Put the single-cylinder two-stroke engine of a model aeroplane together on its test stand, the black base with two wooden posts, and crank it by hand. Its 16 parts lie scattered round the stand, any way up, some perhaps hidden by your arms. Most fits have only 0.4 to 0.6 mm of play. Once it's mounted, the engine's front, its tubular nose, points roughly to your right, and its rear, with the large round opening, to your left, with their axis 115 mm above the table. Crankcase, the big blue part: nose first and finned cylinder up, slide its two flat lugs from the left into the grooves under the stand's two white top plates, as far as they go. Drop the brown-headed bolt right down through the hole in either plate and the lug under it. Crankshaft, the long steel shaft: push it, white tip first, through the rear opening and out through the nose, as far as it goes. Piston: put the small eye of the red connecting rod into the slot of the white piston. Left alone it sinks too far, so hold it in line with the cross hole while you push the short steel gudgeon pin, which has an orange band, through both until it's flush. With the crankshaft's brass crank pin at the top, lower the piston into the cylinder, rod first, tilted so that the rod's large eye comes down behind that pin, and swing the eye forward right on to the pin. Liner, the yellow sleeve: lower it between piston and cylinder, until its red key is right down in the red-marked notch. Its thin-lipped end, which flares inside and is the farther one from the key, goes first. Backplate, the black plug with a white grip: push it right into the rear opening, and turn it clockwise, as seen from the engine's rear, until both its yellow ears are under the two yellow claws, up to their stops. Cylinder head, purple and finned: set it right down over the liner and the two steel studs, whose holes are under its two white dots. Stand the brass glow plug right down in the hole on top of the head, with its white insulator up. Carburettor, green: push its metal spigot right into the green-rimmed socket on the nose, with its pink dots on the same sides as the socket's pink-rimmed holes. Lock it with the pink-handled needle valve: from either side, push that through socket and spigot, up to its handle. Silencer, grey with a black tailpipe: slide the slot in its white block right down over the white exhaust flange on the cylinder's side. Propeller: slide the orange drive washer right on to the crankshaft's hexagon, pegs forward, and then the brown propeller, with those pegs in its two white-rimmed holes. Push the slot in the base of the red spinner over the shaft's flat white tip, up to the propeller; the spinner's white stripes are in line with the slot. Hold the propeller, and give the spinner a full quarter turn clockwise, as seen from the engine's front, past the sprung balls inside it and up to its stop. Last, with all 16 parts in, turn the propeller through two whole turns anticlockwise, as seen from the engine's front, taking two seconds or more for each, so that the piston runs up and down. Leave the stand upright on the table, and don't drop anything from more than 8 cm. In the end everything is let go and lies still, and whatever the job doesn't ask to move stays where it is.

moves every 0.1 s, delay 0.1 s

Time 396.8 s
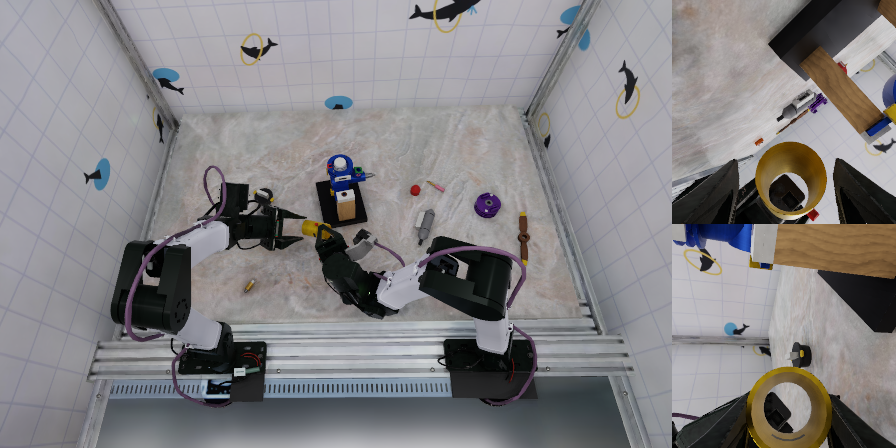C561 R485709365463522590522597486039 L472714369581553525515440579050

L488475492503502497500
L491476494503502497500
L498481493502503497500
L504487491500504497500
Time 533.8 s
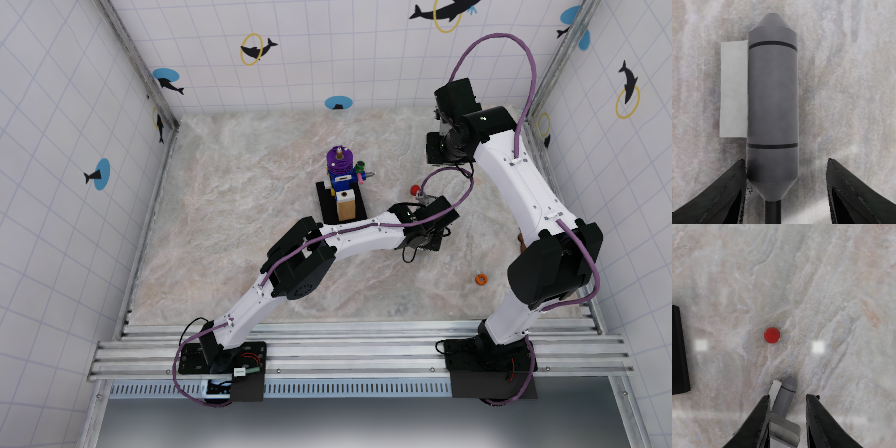C561 R554678396499587549600499502019 L552730372532584543592484463042

L499507505
L499505504
L499503501
hold
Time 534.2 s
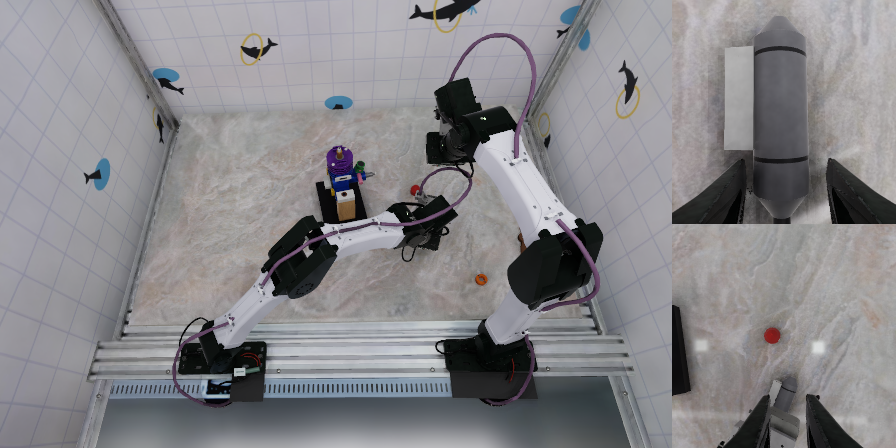C561 R554678396499587550600499502019 L552732373531584544592485463042

hold
hold
L499500499499500500492
L499500499499500500492
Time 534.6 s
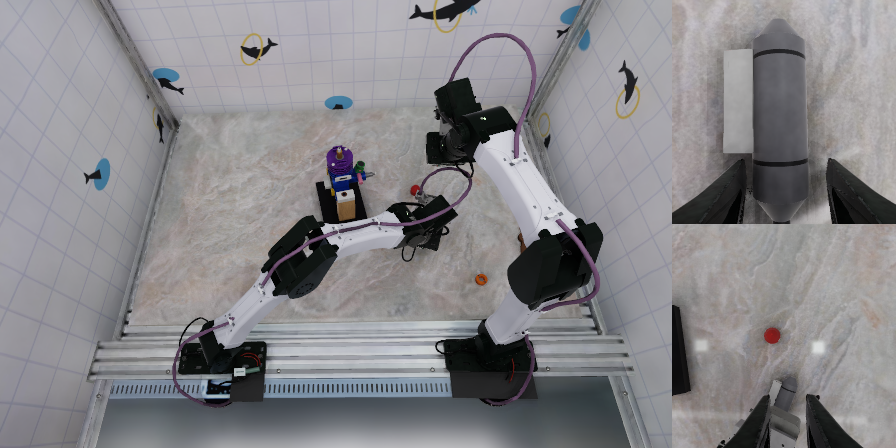C561 R554678396499587550600499502019 L552732374532584544591485462041

L499500499499500500484
L499500499499499500484
L499499500499499500484
L499499500499499500484
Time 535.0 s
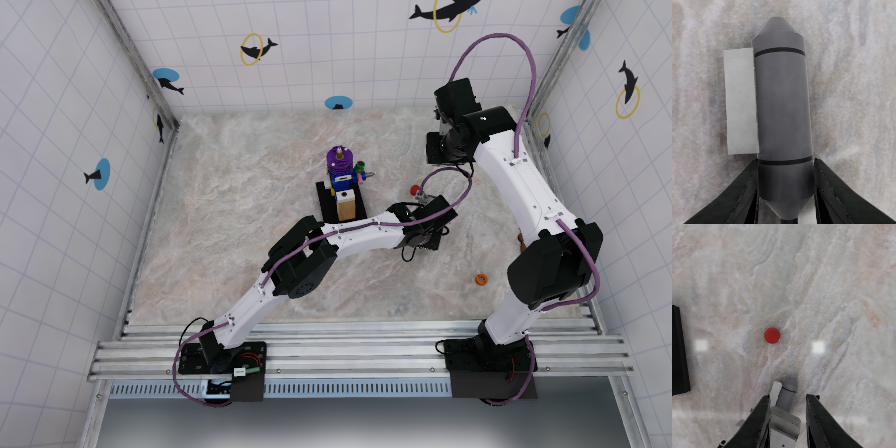C561 R554678396499587549600499502019 L552732373532584543591485462028

L499500500499499500492
L499500500499499500492
L499499500499500500492
hold
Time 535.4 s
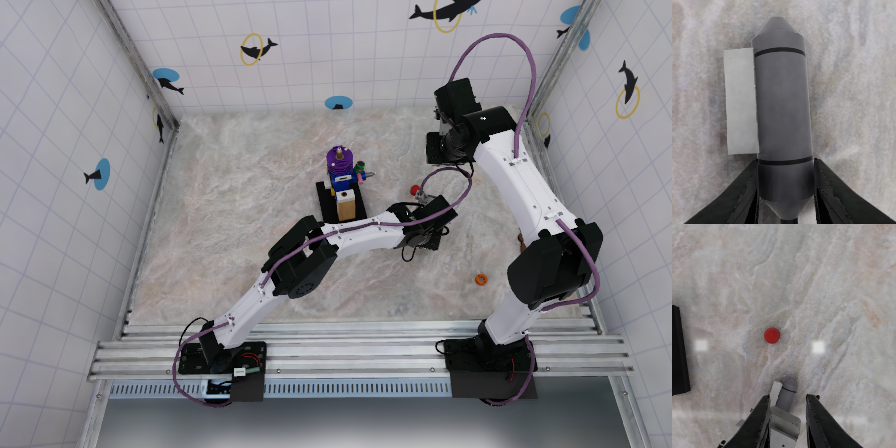C561 R554678396499587549600499502019 L552732373532584543591485462028

hold
hold
hold
hold
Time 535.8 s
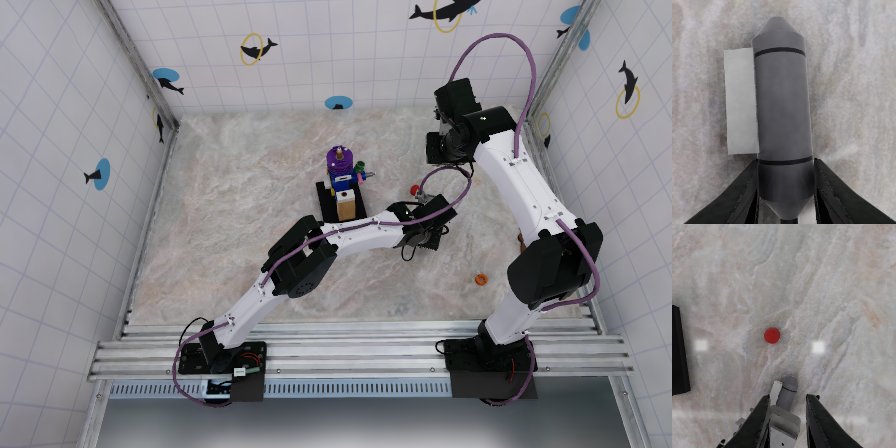C561 R554678396499587549600499502019 L552732374532584543591484462028

hold
R491490499504494504500
R483481497507489507500
R475467494513484509500
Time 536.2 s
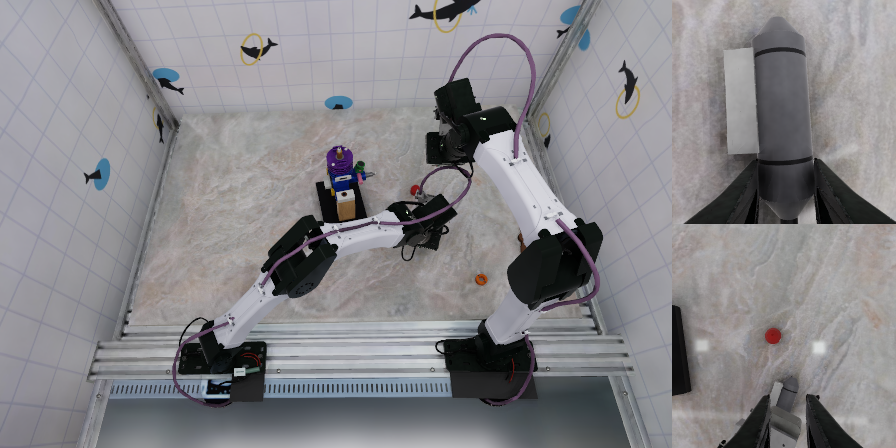C561 R553678396498587549600500504019 L552732374532585542591484462028

R471452490519480511500
R468445484525477512500
R465445482527475513500
R464456480527474512500
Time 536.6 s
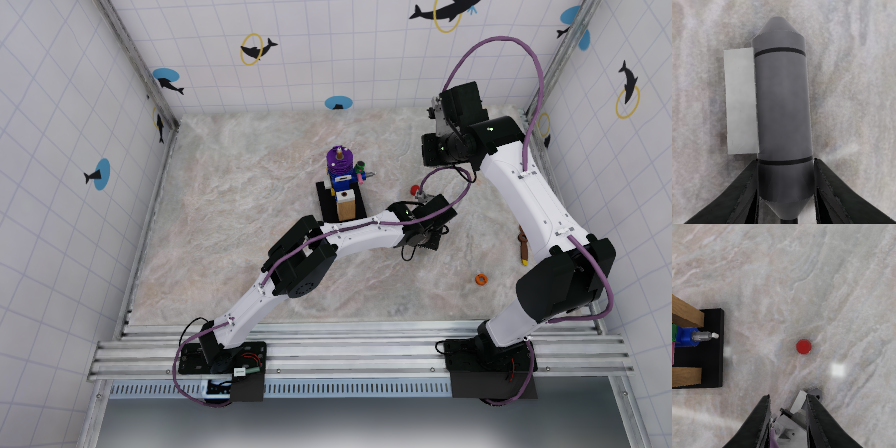C561 R546672393481579558598509520019 L552732374532585542591484462028

R463464482527473511500
R463470481528473510500
R464468480530473510500
R465471480531474510500
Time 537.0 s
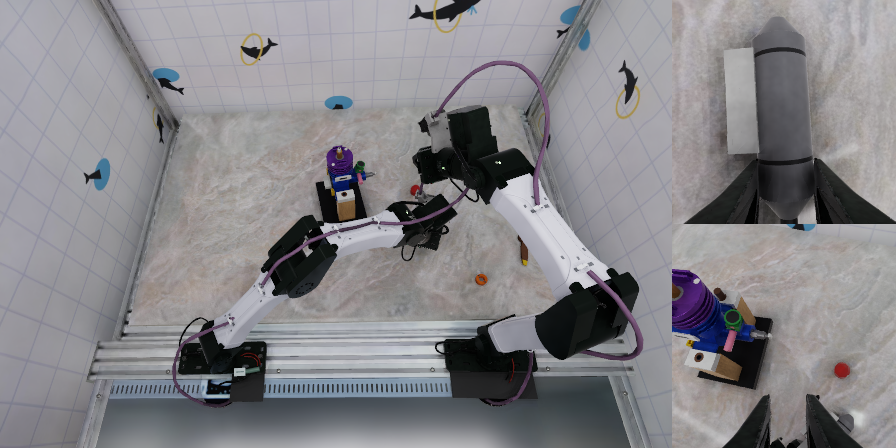C561 R537669386460566564589513543019 L552732373532585542591484462028

R467473479532475510500
R470482482530478509500
R472488484529479509500
R475494485526482508500
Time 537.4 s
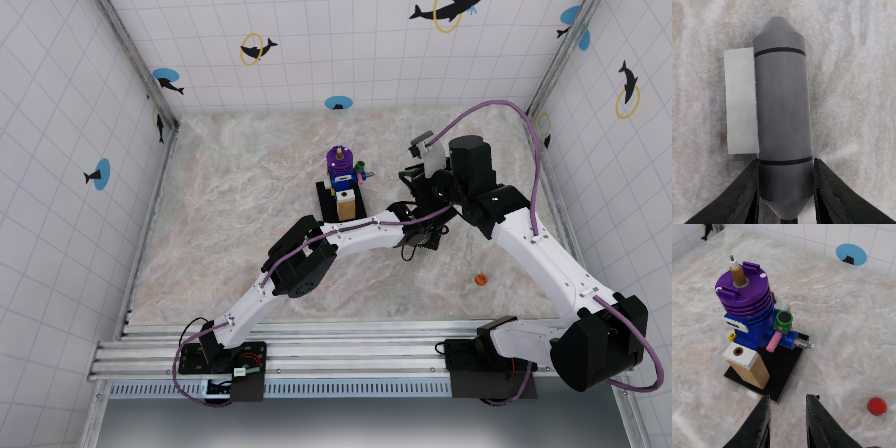C561 R529674379442551564577509563019 L552732373532585542591484462028

R482485489522487507500
R488483491515491504500
R492487493508494502500
R494489493505495501500
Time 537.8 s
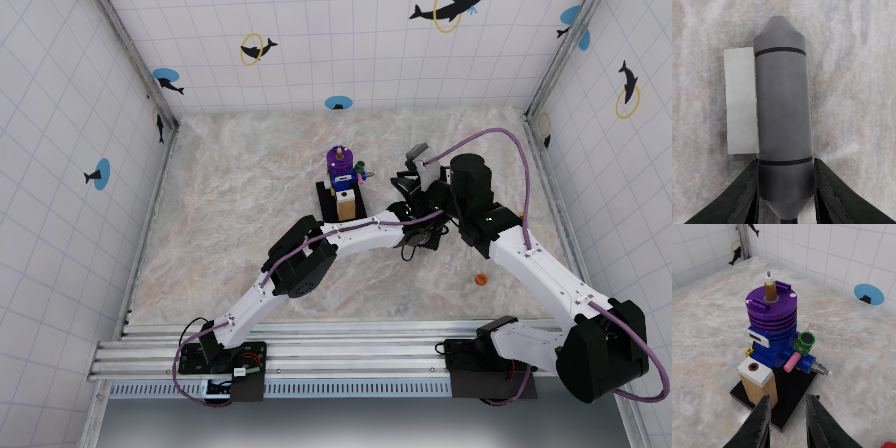C561 R525673378433536565570502571019 L552732373532585542591484462028

R495490493505495501500
R495490493504496501500
R496491494504496501500
R497493494503497501500
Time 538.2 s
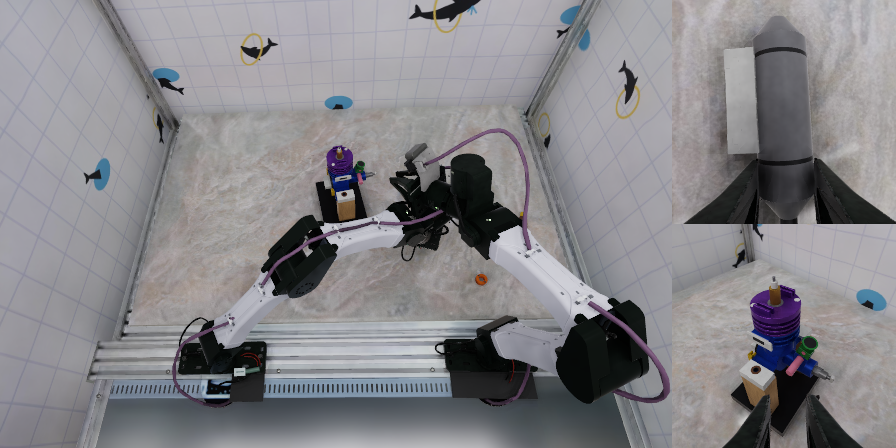C561 R525672377432535564569501573019 L552732373532585542591484462028

R498495496
R500496499
R501498501
R501499501
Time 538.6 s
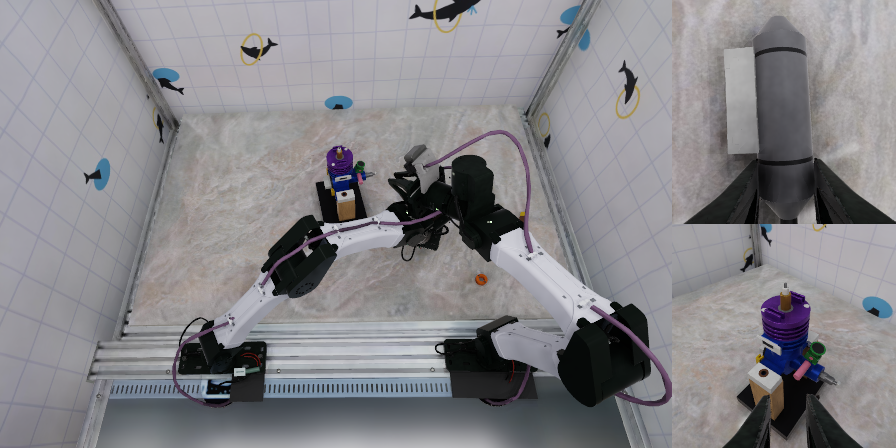C561 R524671376430533563567500575019 L552732373532585542591484462028

R501499501
R501499501
R501499501
R501499501
R501499501
R501499501
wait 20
R503497503497498499500
R507494506495496497500
R508492511493491495500
R508496515490486493500
R505506525488481490500
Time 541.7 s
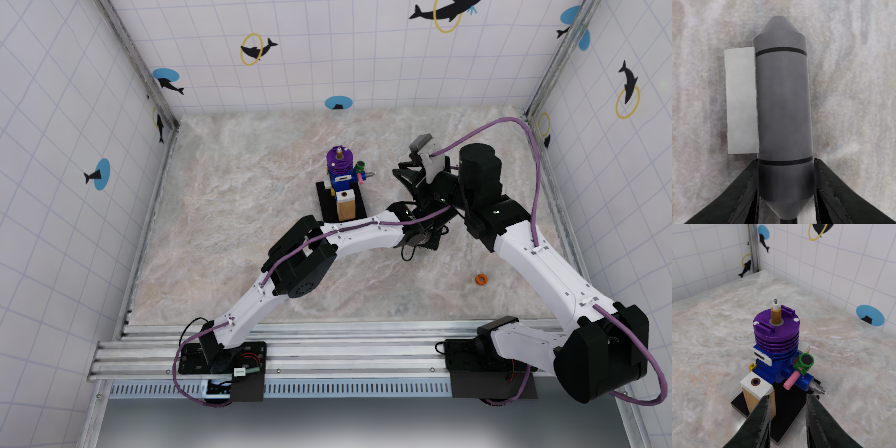C561 R526665379429533562566498575019 L552732373532585542591484462028

R503511531486477490500
R501508532490478492500
R499505527493481494500
R497507508494485497500
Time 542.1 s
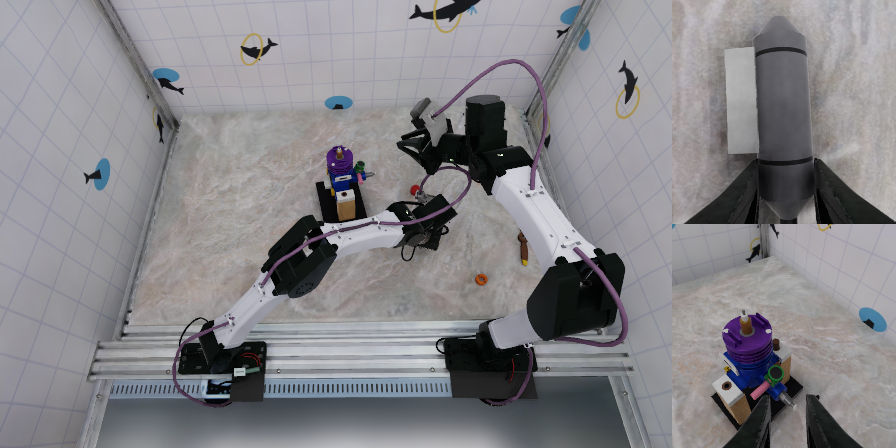C561 R528662394425542551554497584019 L552732373532585542591484462028

R497508497494490498500
R498512491493493499500
R499512493493495500500
R499510495493496500500
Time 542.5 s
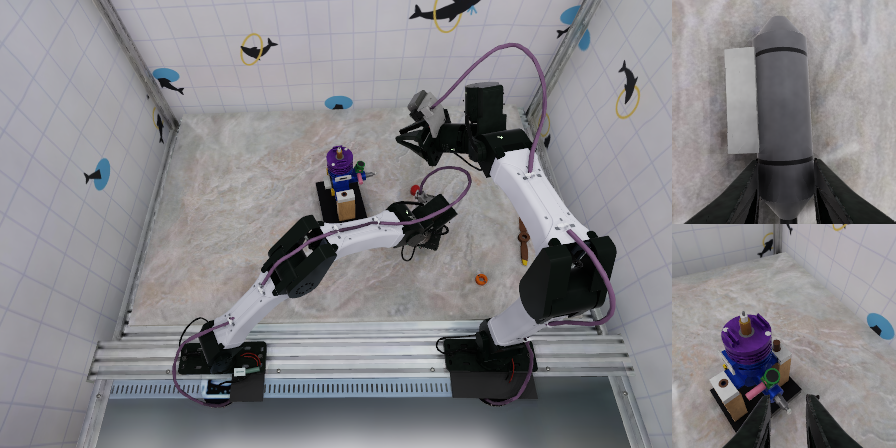C561 R528661396422543545548495588019 L552732373532585542591484462028

R499509496493496501500
R500509498494497501500
R501509499495498500500
R500506499497499500500
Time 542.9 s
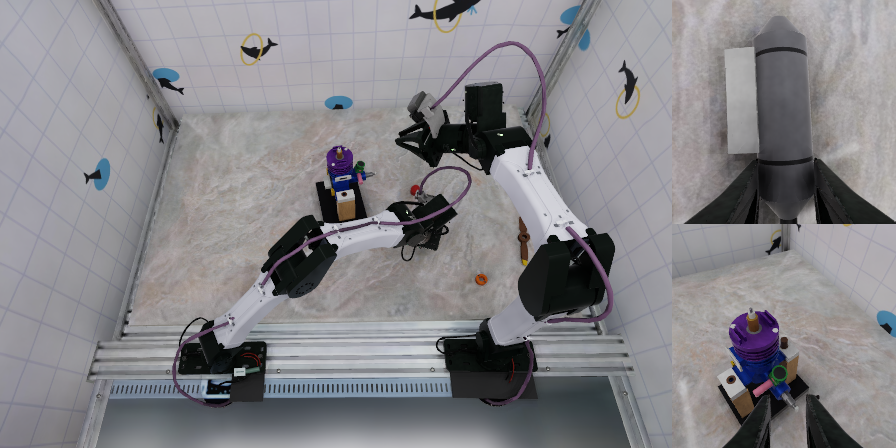C561 R528663395421545541545498589019 L552732373532585542591484462028

hold
hold
hold
hold
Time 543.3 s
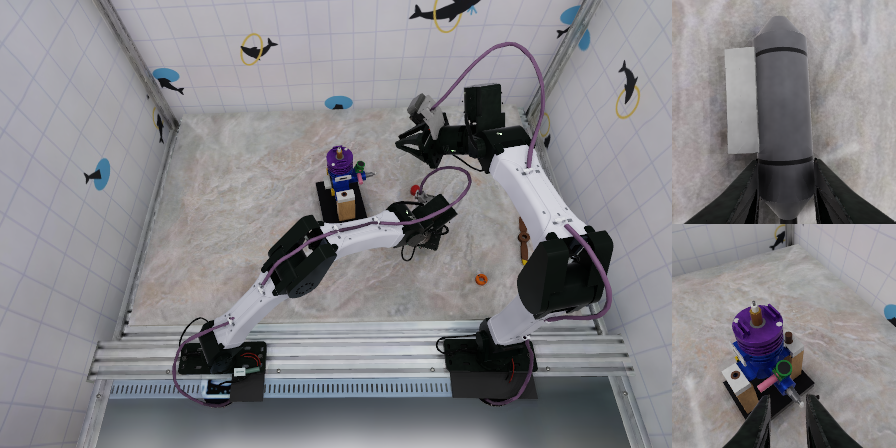C561 R528664395420546539544500590019 L552732373532585542591484462028

L500488499
L500475499501500500490
L491465494501502499490
L483456490502503498490
L461454479501507502490
L443460470499512506490
